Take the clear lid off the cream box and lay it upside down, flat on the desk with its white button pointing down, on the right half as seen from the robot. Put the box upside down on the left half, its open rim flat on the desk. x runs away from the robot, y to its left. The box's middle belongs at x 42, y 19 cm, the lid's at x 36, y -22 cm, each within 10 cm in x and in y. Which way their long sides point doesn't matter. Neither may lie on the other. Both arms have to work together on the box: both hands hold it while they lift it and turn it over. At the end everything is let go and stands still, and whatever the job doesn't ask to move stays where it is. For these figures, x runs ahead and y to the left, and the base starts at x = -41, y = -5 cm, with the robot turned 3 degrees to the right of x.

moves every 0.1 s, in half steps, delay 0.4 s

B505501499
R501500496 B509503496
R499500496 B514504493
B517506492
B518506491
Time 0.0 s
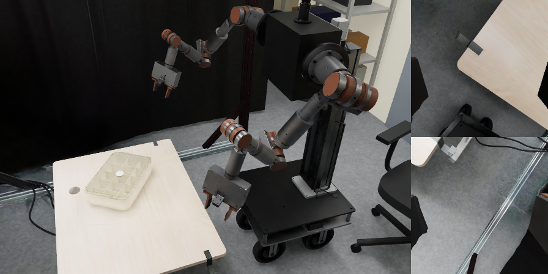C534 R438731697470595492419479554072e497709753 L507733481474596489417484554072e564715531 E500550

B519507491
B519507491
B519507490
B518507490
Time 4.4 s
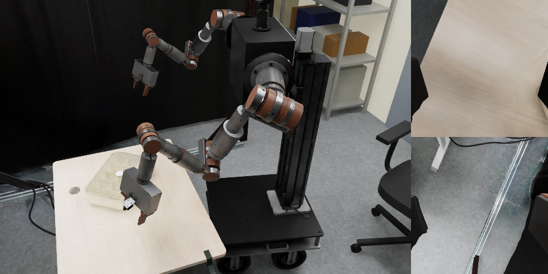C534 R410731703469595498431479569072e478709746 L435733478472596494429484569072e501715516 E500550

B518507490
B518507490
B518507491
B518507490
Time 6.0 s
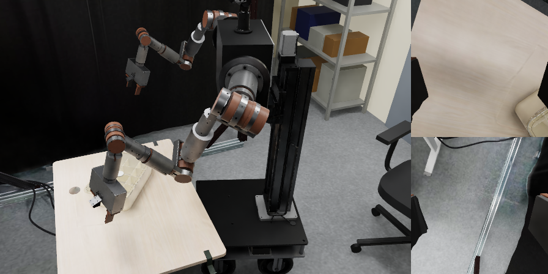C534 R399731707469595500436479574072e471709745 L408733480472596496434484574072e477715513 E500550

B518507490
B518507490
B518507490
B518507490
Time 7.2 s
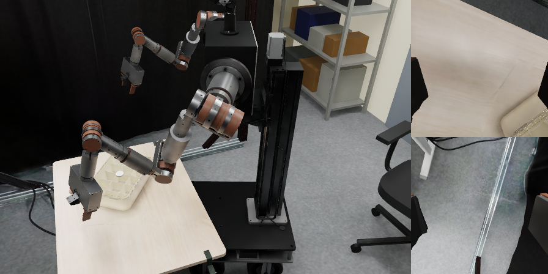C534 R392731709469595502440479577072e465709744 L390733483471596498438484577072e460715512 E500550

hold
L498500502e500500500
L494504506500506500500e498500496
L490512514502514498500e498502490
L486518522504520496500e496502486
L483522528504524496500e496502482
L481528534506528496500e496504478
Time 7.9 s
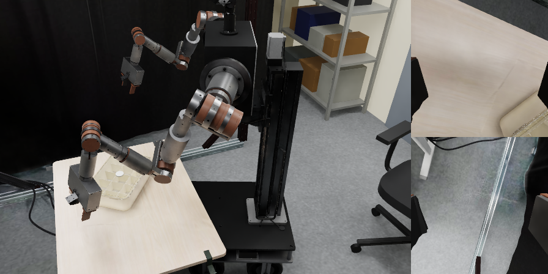C534 R392731710469595502440479577072e465709744 L389733484471596498439483577072e459715512 E500550

L483534540508534494500e493504474
L485538544508538492500e493504472
L489542548510540492500e493504468
L495546552514542492500e493504464
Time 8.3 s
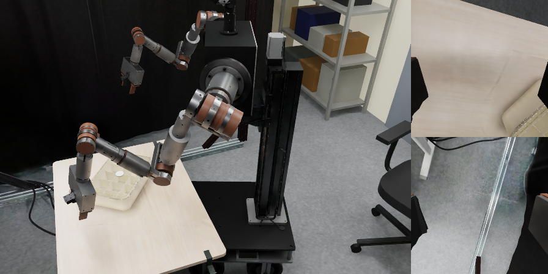C534 R392731710469595502440479577072e465709744 L386737489474596505452482586072e459716509 E500550

L505550554518542490500e493504462
L513550556520542488500e493502460
L521550554522542486500e493500458
L529548551526540485500e493500456
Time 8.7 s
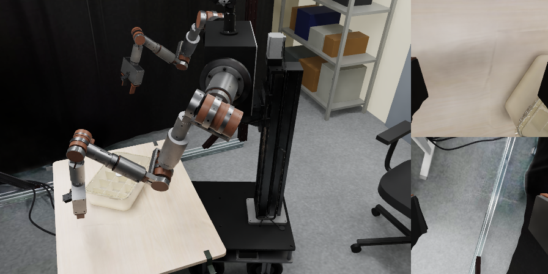C534 R392731710469595502440479577072e465709744 L383746500483597519477477595072e458716503 E500550

L539544549530538485500e495500454
L545540545532534485500e495500454
L549534539532530483500e495498452
L551524533536526483500e495496452
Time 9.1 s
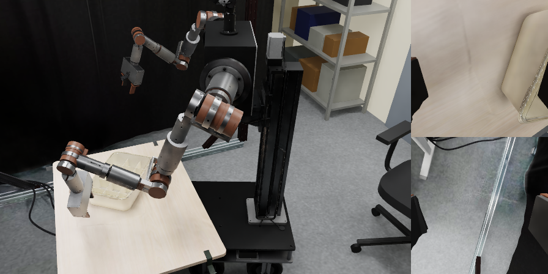C534 R392731710469595502440479577072e465709744 L386756512501593538505462592072e456717495 E500550

L551516527538520483500e495494452
L548508523538514483500e497494452
L542500517538510485500e497492454
L536494509538506485500e497492454
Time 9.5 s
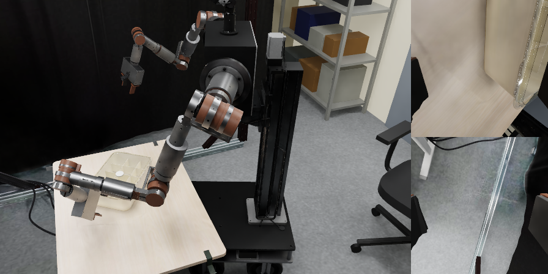C534 R392731710469595502440479577072e465709744 L396764522523579557522439576072e455717485 E500550

L528488503538500487500e497490456
L518484498536494487500e499490456
L510482492534490487500e499490458
L502480486532486489500e501490460
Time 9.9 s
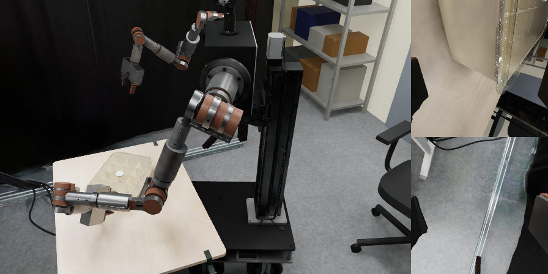C534 R392731710469595502440479577072e465709744 L405764527537556574520417552072e454715475 E500550

L494478482528484491500e503490462
L488478478524482494500e503490464
L484482476522480496500e503490468
L479484474520480496500e501490472
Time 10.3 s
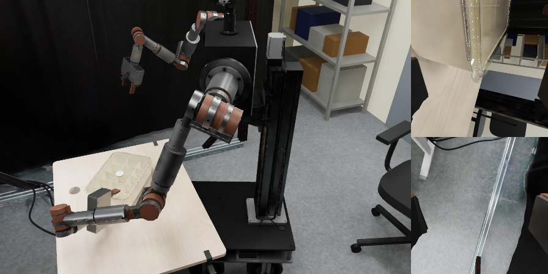C534 R392731710469595502440479577072e465709744 L409761527537530588511405528072e454713467 E500550

L477486472516480496500e499490474
L477488472512482498500e502490478
L481492474510484498500e500492482
L484492480508488498500e498492486
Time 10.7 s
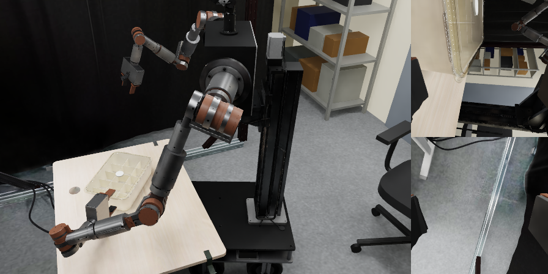C534 R392731710469595502440479577072e465709744 L406756523525512596504401511072e454711460 E500550

L488496484506492498500e498494490
L494498490504494500500e500496494
L498498498e504500496
hold
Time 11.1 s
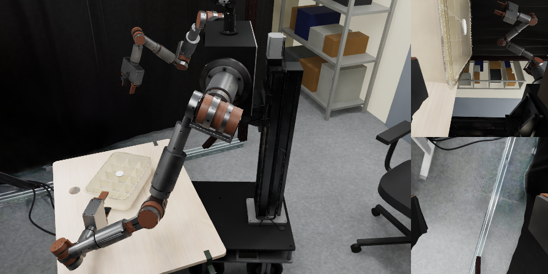C534 R392731710469595502440479577072e465709744 L401753518513502599501400502072e454709455 E500550

hold
hold
hold
R504508490496500498500e504506494
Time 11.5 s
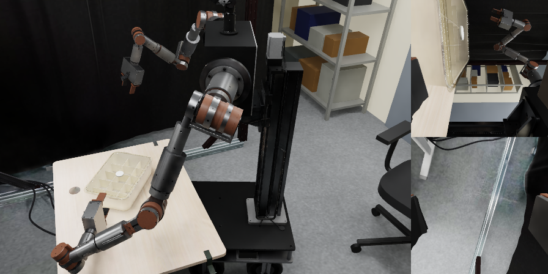C534 R392731710469595502440479577072e466709744 L400753516509500600501400499072e454709454 E500550

R509528462482500490500e509520474
R518554424464500481500e521538448
R532572387447500475500e534554421
R543578359433502469500e548560399
R553574337421508466500e558560383
R556562323413514464500e567554369
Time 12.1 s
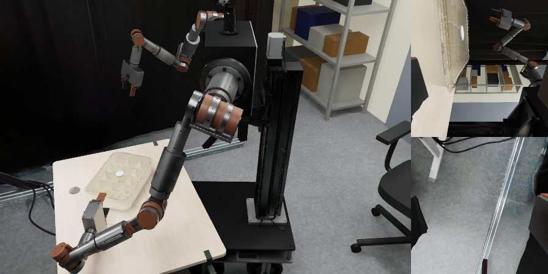C534 R393735704473596493439489579072e467712740 L400753517509500600501400499072e454709454 E500550

R558546321411520462500e573542358
R553528329409526462500e575526356
R547516347413532462500e575512360
R539508369421536462500e571498371
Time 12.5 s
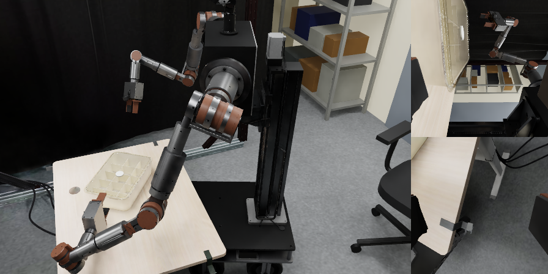C534 R402750673492583445445543572072e477723718 L400753516509500600501400499072e454709454 E500550

R532502393431536465500e562488385
R524502417443532469500e550482405
R517504442460526477500e537482431
R509502468478516486500e521488460
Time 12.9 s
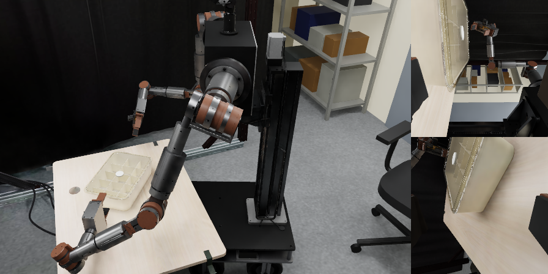C534 R412756639493535406475590535072e492728690 L400753516509500600501400499072e454709454 E500550

R506500488492506494500e508494484
hold
hold
hold
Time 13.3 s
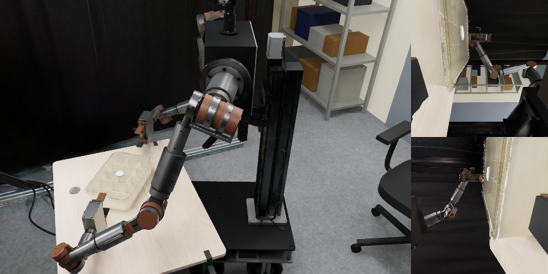C534 R416756624476502403498600503072e501726673 L400753516509500600501400499072e454709454 E500550

hold
R498502496 L500504504
R498504492 L500510510
R498502492 L500514516500500500488
R498502492e509508526 L500516522500500500488
R498502494e511510534 L500512518
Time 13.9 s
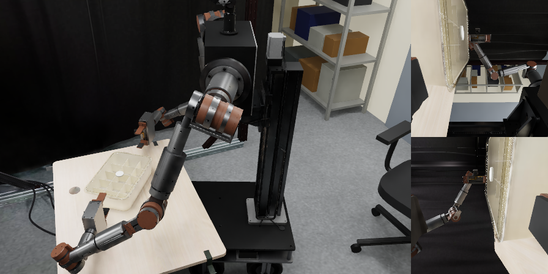C534 R416757623474500403499600500072e502725671 L400753516509500600501400500072e454709454 E500550

R502504496 L502514518500502500491
R500502494 L502516520500500500491
R500502494 L498512520
R498502494e504506524 L500512516500500500491
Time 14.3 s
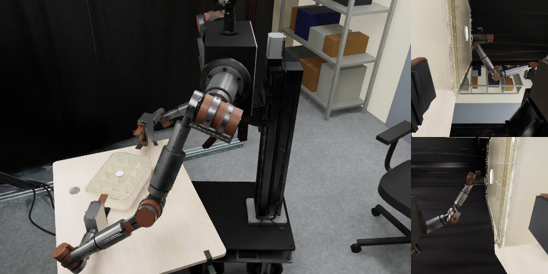C534 R415757621474500404499600500072e503726672 L400756519509500600501400500061e452709457 E500550

R498502496e507508528 L500512516500502500492
R502502496 L500510516
R500502496 L498506514e488494512
R500502496 L500506512500500500493e496500508
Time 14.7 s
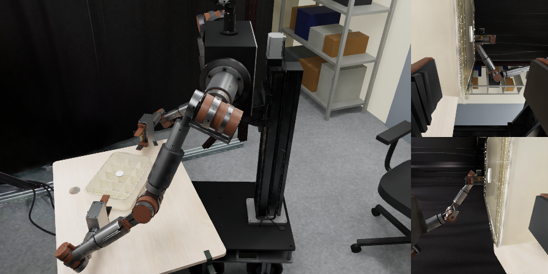C534 R415757620474500404499600500072e503726674 L401760523509500600501400500050e449708460 E500550

R498500496e502504520 L498504512500500500493e498500506
R498500496e503506524 L500506510e498500504
R502502496 L500506510
R502502496 L500504508
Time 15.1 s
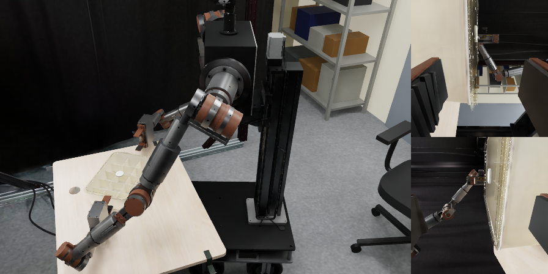C534 R415758620474500403499600501072e504727678 L401762526509500600501400500044e443705464 E500550

R500502496 L500502508502500500495
R498502496e498502516 L502500508
R498500496e500504520 L502500508
R500502498 L502500506
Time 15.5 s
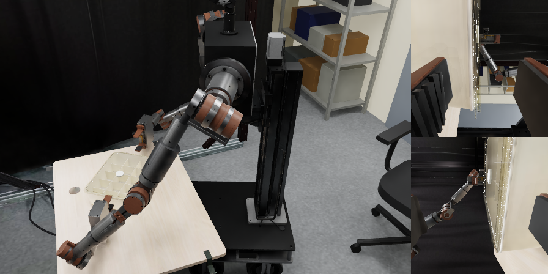C534 R415758619474500403499600501072e504728680 L401763528509501600501400501040e442705466 E500550

L502500506
R500500498 L500500504
R500500496 L500500504
R500502496 L500498506
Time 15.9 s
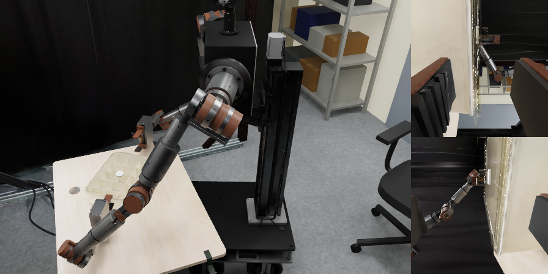C534 R415758618474500403499600500072e505728682 L401763530509500600501400500035e442705467 E500550

Re498502518 L502498506
R500500496e498502520 L502500504e544530483
R500502498 L502500504e546530483
L508502502
